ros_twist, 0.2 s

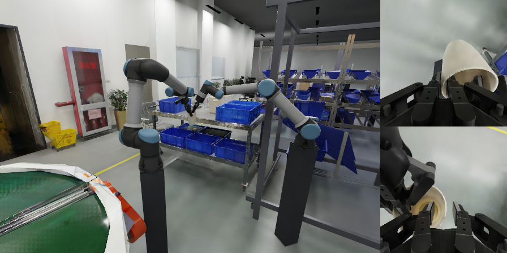R 499 171 278, 20 42 -88, 91 -42 0, 30. L 437 208 271, -17 -38 -91, 91 -42 1, 7. Camera -1053 665 646, 91 -27 -30, -29 -96 0

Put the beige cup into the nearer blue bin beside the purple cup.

right_twist: {linear: {x: 0.001, y: 0.000, z: -0.003}, angular: {x: 0.00, y: 0.00, z: 0.00}}
right_gripper: {position: 0.030}
left_twist: {linear: {x: -0.002, y: 0.002, z: 0.001}, angular: {x: 0.00, y: 0.00, z: 0.00}}
left_gripper: {position: 0.000}
